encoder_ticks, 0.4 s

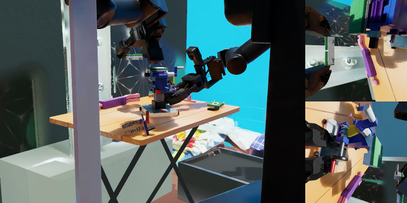R joints -35 -38 75 -65 -34 -23 40, 390 -36 35, 9 91 -42, 99 -10 0, 21. L joints -39 41 -66 -119 -103 -22 -63, 494 48 193, 81 -17 -57, 20 98 0, 64. Camera -696 858 311, 78 -60 -20, -61 -79 0
1648,1611,2899,1308,1659,1788,2500,21,1609,2514,1300,697,878,1800,1332,64

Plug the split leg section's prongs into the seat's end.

1648,1611,2899,1308,1659,1788,2500,20,1586,2420,1262,808,820,1795,1388,24
